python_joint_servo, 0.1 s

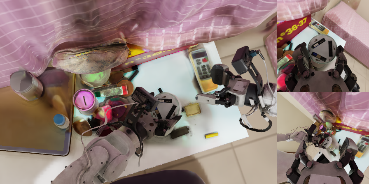R joints -37 3 18 -116 17 -30 12, 382 -217 281, 48 83 -29, 59 -55 -59, 115. L joints 65 -71 -31 -101 51 7 -26, 363 -125 138, 46 -78 -43, -76 -60 26, 89. Camera 186 -8 1288, 20 -4 -98, -21 -98 0
right.servo_j([-0.651, 0.050, 0.322, -2.021, 0.296, -0.528, 0.213])
right.gripper.move(0.115)
left.servo_j([1.139, -1.242, -0.541, -1.755, 0.899, 0.115, -0.448])
left.gripper.move(0.089)

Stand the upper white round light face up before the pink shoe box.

right.gripper.move(0.116)
left.servo_j([1.159, -1.240, -0.592, -1.716, 0.823, -0.005, -0.300])
left.gripper.move(0.048)
